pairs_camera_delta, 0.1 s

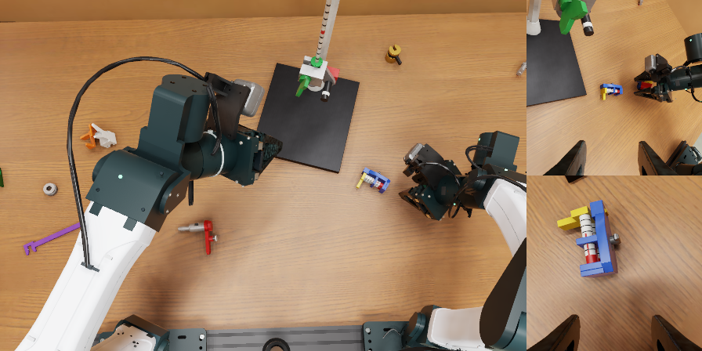R 300 25 907, -42 -3 91, 66 -69 29, 47. L 7 -45 656, 69 -16 70, 71 32 -62, 33. Camera 928, 0 -32 -95

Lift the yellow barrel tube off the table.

R: position x=+18 y=-17 z=-17 rotation rx=-4.1 ry=-2.5 rz=+10.9 grip=+1 | L: position x=+0 y=+0 z=+0 grip=+1
